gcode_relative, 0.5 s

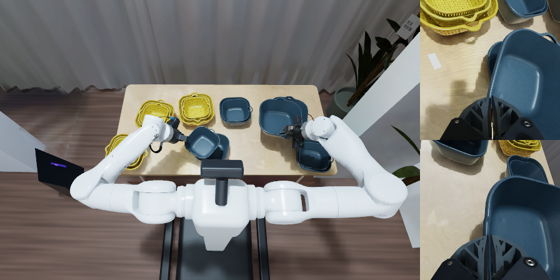R 389 -310 193, 34 47 -82, 94 -11 32, 2. L 368 157 159, 25 -45 -86, -37 -86 34, 1. Camera -193 31 1240, 46 0 -89, 1 -100 0

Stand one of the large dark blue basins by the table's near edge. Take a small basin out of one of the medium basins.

T1 G91 G1 X-53.1 Y38.2 Z1.0 A0.2 B-0.4 C3.4 S0.0
T2 G91 G1 X22.9 Y52.7 Z0.7 A1.3 B1.0 C-20.7 S0.0
